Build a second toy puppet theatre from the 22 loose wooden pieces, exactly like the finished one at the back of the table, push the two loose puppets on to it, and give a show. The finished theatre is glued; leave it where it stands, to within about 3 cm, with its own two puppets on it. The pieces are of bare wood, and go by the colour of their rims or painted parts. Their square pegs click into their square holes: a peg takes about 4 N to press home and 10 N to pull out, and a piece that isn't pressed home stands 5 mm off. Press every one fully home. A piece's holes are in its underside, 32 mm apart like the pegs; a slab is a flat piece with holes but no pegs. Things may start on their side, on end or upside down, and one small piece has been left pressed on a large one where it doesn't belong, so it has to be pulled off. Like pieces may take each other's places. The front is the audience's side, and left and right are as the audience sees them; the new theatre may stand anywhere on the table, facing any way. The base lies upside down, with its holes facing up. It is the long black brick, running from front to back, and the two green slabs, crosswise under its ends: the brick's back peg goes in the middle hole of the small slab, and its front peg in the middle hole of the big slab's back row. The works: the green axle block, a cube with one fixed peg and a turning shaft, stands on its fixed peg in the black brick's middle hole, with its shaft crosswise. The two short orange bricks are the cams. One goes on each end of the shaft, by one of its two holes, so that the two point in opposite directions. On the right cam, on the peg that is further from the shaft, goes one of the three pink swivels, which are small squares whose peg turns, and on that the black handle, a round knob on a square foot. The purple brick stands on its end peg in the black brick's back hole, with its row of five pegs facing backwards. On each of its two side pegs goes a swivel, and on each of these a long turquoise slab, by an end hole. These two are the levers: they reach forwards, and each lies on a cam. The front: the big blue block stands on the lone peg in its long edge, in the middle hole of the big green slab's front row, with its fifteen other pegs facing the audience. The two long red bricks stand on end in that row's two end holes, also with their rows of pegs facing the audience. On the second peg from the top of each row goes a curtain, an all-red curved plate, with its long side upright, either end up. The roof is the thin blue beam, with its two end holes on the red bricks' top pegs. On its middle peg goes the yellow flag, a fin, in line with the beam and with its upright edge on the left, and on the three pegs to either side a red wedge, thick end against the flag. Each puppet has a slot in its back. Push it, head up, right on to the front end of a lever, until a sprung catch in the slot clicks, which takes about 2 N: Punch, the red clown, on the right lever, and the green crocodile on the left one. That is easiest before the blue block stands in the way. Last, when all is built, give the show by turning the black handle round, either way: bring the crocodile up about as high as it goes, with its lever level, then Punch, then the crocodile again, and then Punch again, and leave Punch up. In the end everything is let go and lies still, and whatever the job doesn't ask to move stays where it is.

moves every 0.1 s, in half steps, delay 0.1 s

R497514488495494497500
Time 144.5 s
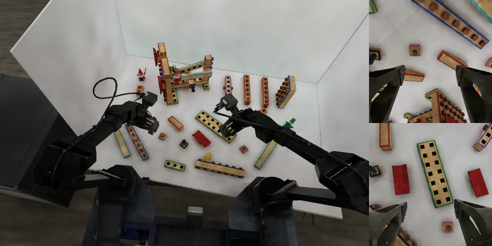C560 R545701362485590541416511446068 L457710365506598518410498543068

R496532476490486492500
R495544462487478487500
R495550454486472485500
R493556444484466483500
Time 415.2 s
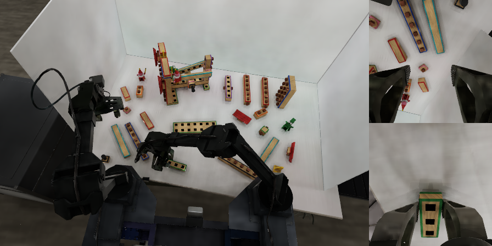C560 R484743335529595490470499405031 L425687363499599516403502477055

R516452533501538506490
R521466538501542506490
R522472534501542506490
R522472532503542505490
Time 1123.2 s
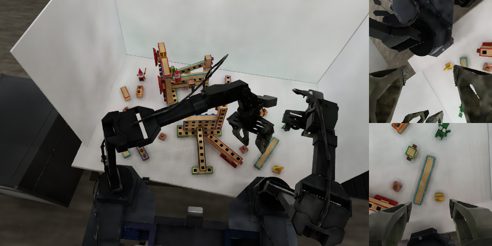C560 R603684345508598516407502536055 L556663320536584459444555562061

L489432480498464511500
L491444486498462511500
L491450490500462510500
L497474497501464514500
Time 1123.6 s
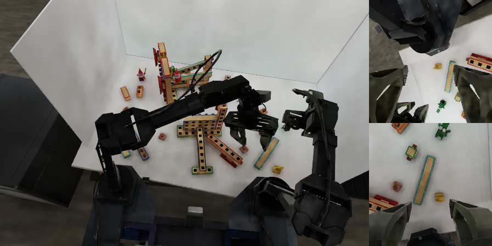C560 R603684345508598516407502536055 L553654317536586465424549543061

L504488499502464516500
L510506506504468518500
L514522509504472518500
L515524511504478516500
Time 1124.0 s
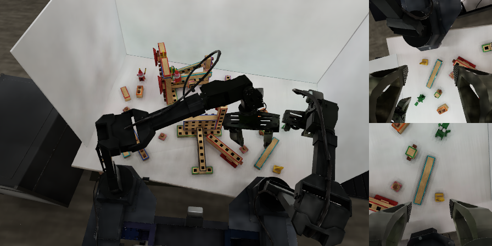C560 R603684345508598516407502536055 L551653318532590472411539525061

L515524511505482511500
L514528509505484511500
L516530509507484511500
L519530510507484511500
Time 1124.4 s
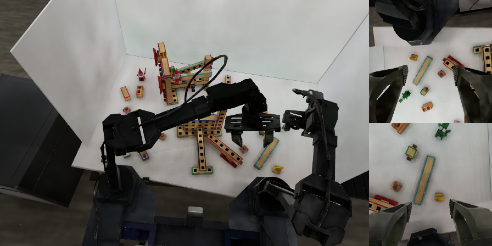C560 R603684345508598516407502536055 L552658320527593477406531513061

L516520509506490507500
L514520507506492507500
L516522507506490507500
L516530509506486509500
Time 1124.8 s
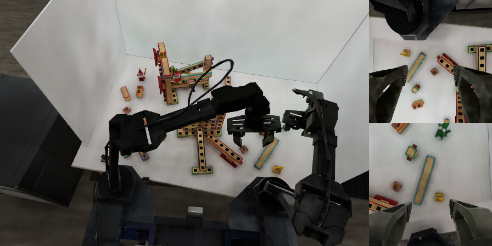C560 R603684345508598516407502536055 L553662322523595481403524506061

L516530507506486509500
L516528509506488509500
L514526509506490509500
L514528509508488508500
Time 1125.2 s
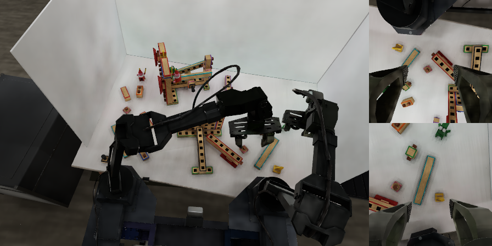C560 R603684345508598516407502536055 L554667324518597484402518498061

L512530509508486508500
L514530509508488508500
L516530509508488508500
L514518507507492504500
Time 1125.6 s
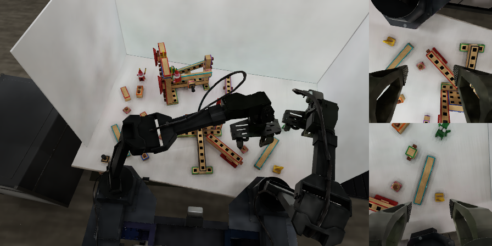C560 R603684345508598516407502536055 L555673326512599488401511490061

L512516507507492504500
L512522507508490506500
L512528507508488508500
L513530511510488508500
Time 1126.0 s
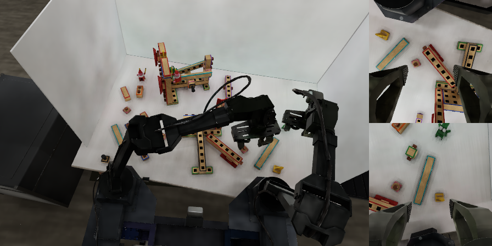C560 R603684345508598516407502536055 L555677328508599491402506484061

L514530509510488506500
L513518503507494503500
L512518506509492504500
L510522508510490506500
